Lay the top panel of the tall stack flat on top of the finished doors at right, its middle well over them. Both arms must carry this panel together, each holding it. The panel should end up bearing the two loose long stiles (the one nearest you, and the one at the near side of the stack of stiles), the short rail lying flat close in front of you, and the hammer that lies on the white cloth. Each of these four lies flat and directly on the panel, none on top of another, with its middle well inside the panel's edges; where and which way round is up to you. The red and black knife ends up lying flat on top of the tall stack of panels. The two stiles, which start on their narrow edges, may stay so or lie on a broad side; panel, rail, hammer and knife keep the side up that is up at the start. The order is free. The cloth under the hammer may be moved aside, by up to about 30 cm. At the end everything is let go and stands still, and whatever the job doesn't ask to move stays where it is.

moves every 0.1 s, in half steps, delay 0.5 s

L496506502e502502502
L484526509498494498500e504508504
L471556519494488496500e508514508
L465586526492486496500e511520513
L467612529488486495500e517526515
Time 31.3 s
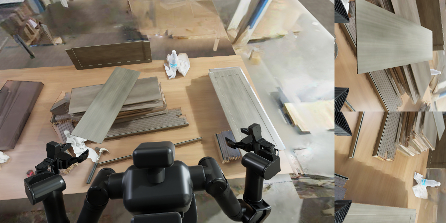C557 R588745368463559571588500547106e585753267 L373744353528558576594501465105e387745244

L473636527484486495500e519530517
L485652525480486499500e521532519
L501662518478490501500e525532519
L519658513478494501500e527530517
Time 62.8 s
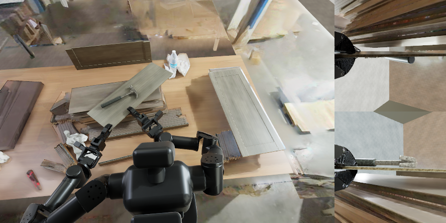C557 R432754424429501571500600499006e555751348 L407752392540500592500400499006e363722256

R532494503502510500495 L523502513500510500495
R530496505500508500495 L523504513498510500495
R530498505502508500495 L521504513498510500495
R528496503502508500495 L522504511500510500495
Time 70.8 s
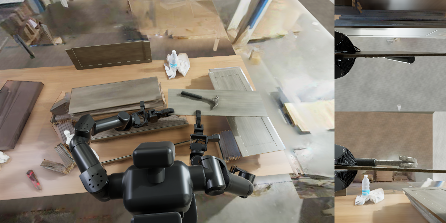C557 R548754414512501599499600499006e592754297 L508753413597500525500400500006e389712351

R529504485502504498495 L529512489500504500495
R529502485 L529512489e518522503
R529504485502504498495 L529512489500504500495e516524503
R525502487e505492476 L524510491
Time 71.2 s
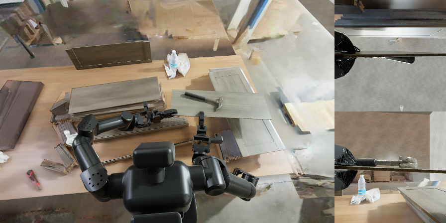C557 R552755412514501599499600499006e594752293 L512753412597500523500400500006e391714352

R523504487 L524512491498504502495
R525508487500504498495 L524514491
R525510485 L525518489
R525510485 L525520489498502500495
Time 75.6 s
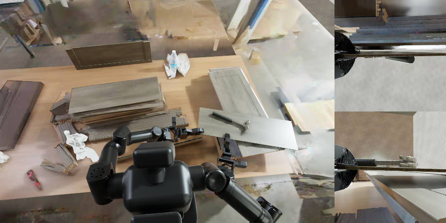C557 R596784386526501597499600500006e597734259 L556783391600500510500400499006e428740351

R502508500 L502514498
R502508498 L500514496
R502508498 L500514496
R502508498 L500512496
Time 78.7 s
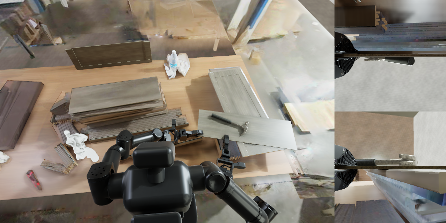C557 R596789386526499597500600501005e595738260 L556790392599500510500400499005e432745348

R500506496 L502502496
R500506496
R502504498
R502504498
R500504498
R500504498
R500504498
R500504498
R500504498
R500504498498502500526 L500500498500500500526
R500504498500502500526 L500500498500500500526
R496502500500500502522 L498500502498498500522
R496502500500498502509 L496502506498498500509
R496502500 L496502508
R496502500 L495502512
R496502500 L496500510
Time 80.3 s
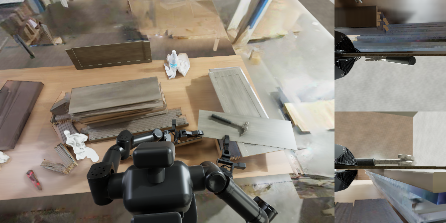C557 R597790386527500596501600500021e595738260 L557790390600500509500400499021e432745348

R496502500 L496500510
R494502490 L486500507
R493504482 L474500507
R489504475 L466502508
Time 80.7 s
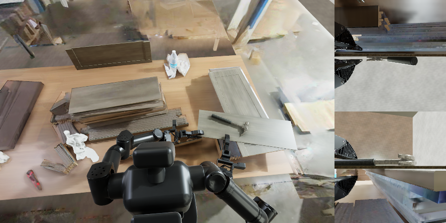C557 R597790386527500596500600500030e594738260 L557790390600500509500400500030e432745348

R487502473 L466500508
R487502471 L466500508
R489502475 L470500509
R491500478 L470498509
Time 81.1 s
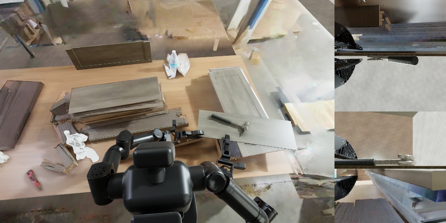C557 R597790384527500596500600500030e594737259 L555790389600500509500400500030e430745348

R489500475 L468496509
R487500473 L466498510
R489502477 L470498509
R487488471 L466482506
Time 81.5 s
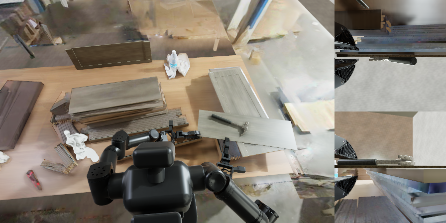C557 R595790379527500596500600500030e593735256 L549791389600500509500400500030e424745347

R486472463 L458468508
R488452465500492500500 L446448510500496500509
R491442472500486500500 L442436507500496500509
R495434480498474500508 L430428505502498498516
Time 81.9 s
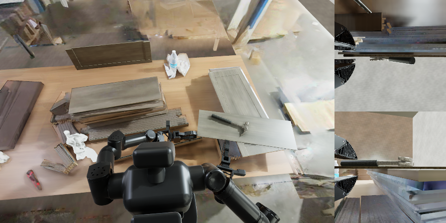C557 R594790374527500596500600500030e593732253 L544791388600500509500400500030e418745347

R497434484498466502508 L422426503502498498512
R499432486498462500510 L416428502500498500516
R501434486498462498507 L416426500500498498512
R503436484498464496508e502410500 L416426502500498498516
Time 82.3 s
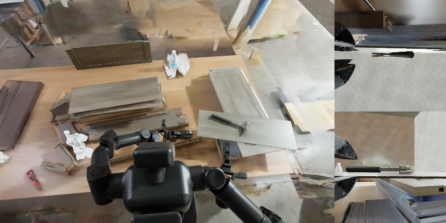C557 R592781368522499597501600501030e595722249 L535782388600501509501400501036e406741346

R505436484498464498506e496424500 L416428502500498500512
R507448486498472498500 L432440503502498500508
R508460490498480498500 L448454504
R504482494498490500500 L474476503
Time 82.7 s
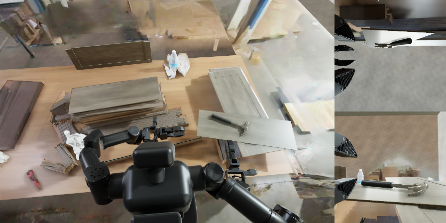C557 R591769366500499600499600501039e600704249 L521770386600500509500400500051e391735343

R504496498 L490488508
L498496508
L496496510
L496498510
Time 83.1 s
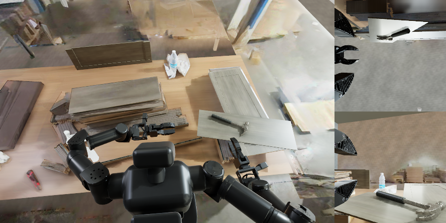C557 R591756364476500597499600500045e600690249 L506757385600500508500400500065e379727338

L496498510
L496498510
L496498508
L496498508
L496498508
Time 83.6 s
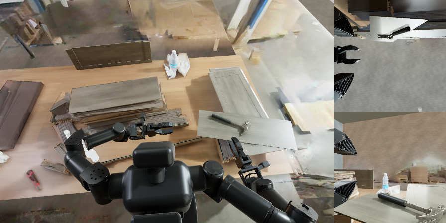C557 R591756363475500597500600500045e600688250 L505756385600500508500400499065e377726337

L496498508
L496498508
L496498508
L496498508
L498500506
L498500504
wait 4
L504500496e500502498
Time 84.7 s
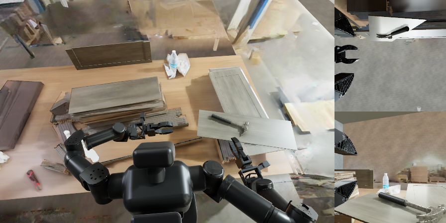C557 R591756363475500597500600500045e600688250 L505756386600500509500400500065e377726337

L517504483502504502500e504510498
L532506461506508504500e510522498
L549506444508514504500e516534497
L561504433512516505500e524544495
L567500427516516505500e528554491
L567494427520512505500e531562483
L567488435524508505500e535568476
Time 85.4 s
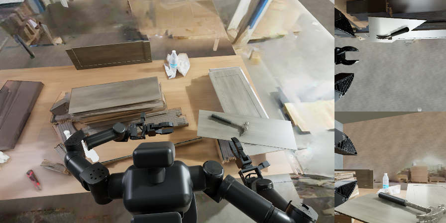C557 R591756363475500597500600500045e600688250 L507757383600502508502400497065e378728336

L562478451528502503500e541574468
L553470474530492503500e544578458
L538464504530480503500e547580444
L518460537530470503500e549580434
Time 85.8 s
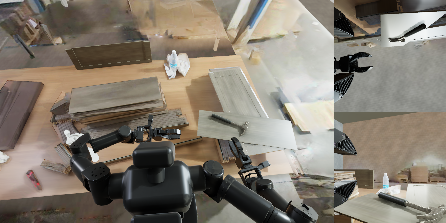C557 R591756363475500597500600500045e600688250 L518758372600507499507401487065e382736335

L489460570526456505500e551576422
L452468600522442509500e552572410
L409480622515432513500e555564398
L358502632505422516500e555554390
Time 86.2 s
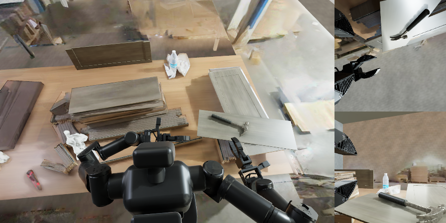C557 R591756363475500597500600500045e600688250 L530755366599514506515408464065e391752326

L304528628497412520500e553542382
L255556601489406526500e551530376
L217578562481402531500e549518376
L189594510472402535500e547506376
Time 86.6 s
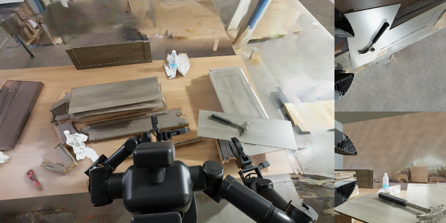C557 R591756363475500597500600500045e600688250 L523750382590518540535417457065e400764313

L180600452468404535500e545494378
L308562454479444521500e527492425
L315556420477446521500e527488431
L261556371469428533500e536480415
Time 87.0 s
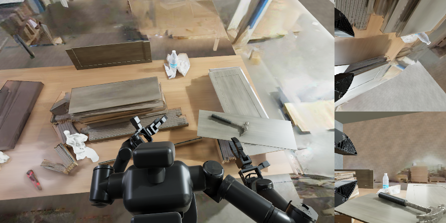C557 R591756363475500597500600500045e600688250 L481758406544533584567426493065e410772291

L232556318460416540500e538470402
L276530302460426538500e534466413
L319508302464436534500e529464423
L360490320471446531500e525466435
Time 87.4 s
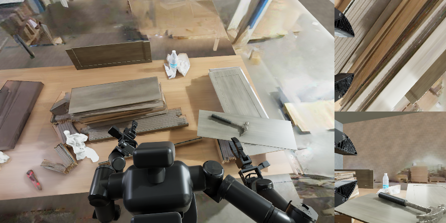C557 R591756363475500597500600500045e600688250 L424775399481552583570447549065e419771268

L397480347475456525500e520470449
L431480387481468517500e516478465
L463484434489482512500e511486478
L487494473496494506500e509492488
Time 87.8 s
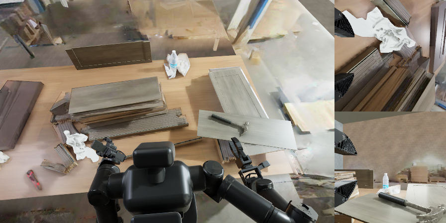C557 R591756363475500597500600500045e600688250 L380782366434558548545479587065e424766254

L498500492
hold
hold
hold
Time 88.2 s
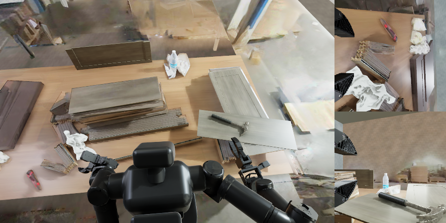C557 R591756363475500597500600500045e600688250 L361778339416551518521499598065e427761245

hold
hold
hold
L496498502e500502502
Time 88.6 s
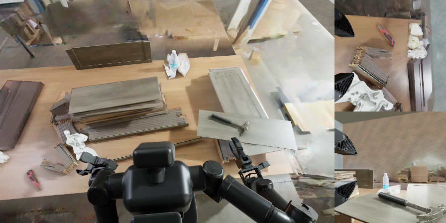C557 R591756363475500597500600500045e600688250 L360778336415550516519500598065e427761244

L486498509500502504500e496504506
L469496519502504510500e491508512
L453496526499506514500e485512517
L437492531499506518500e481516523
L422490535497508522500e477518529
L410490536495508522500e475518533
L398488536495508524500e470520539
L386484535493510524500e468520543
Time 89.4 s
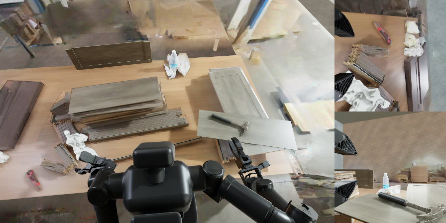C557 R591756363475500597500600500045e600688250 L355777340413545519522501598065e426762246

L381488527489508522500e466518547
L371486518489506520500e464518550
L367492510487506515500e464514552
L364496496485504511500e462512554
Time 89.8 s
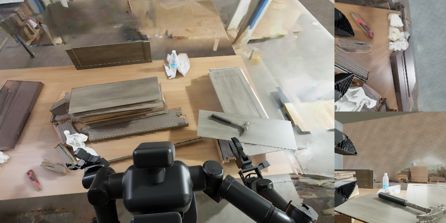C557 R591756363475500597500600500045e600688250 L338775348408530525528507596065e421765252

L365504484484502507500e461510556
L365512472484500501500e461506558
L372522458486498495500e461504558
L380530447488496489500e461500556
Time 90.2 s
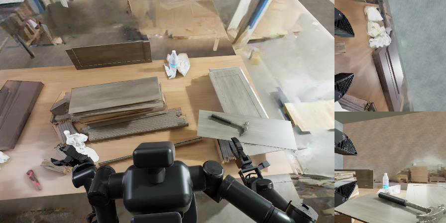C557 R591756363475500597500600500045e600688250 L313772353407520530534519592065e415768262

L393542439491496484500e464498554
L407550436495496478500e464494554
L425558435499496474500e466492553
L441564437501496472500e468490549
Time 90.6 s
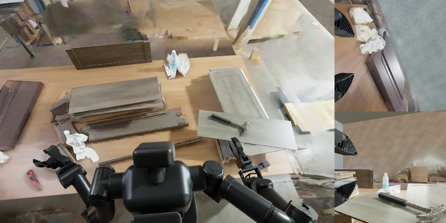C557 R591756363475500597500600500045e600688250 L291774350407521531536529589065e408770271

L459570442503496470500e470488545
L474570451507496470500e472488541
L488568461511498470500e476488537
L497564470511498470500e476488535
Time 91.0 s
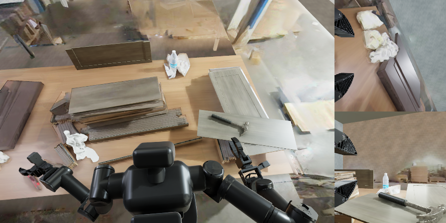C557 R591756363475500597500600500045e600688250 L271783339410534529539530587065e401769282

L505556478511498472500e479488529
L509546488513500479500e483488523
L510538494511500482500e487492519
L508528496509500486500e489492516
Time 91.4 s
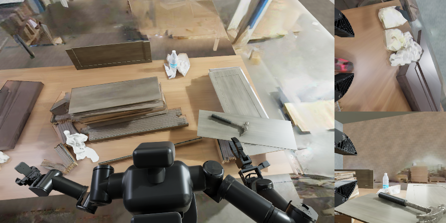C557 R591756363475500597500600500045e600688250 L264797328419551529544520588065e396767290

L504514500504500492500e492494510
L500506498e496498504
hold
hold
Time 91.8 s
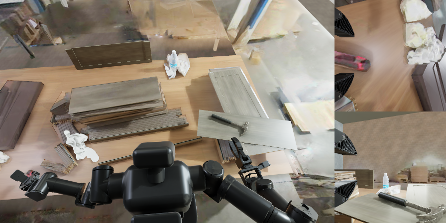C557 R591756363475500597500600500045e600688250 L266809324430563534547504588065e392765295

hold
hold
L500506502
L502512504
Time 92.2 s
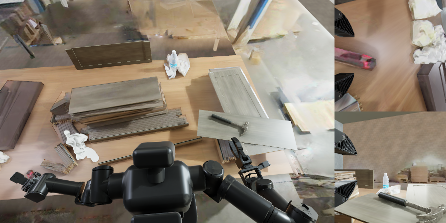C557 R591756363475500597500600500045e600688250 L266811324432564536547501588065e391764297

L500522506
L500528508
L502522506
L496518506
L492522506
L490526508
L490526508
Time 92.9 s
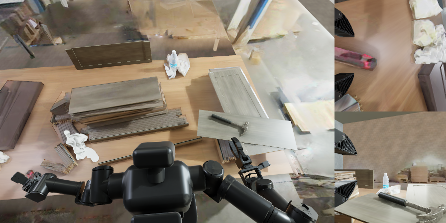C557 R591756363475500597500600500045e600688250 L266813325432564535547501588065e391764297

L490524506
L492524504
L494516504
L498508504
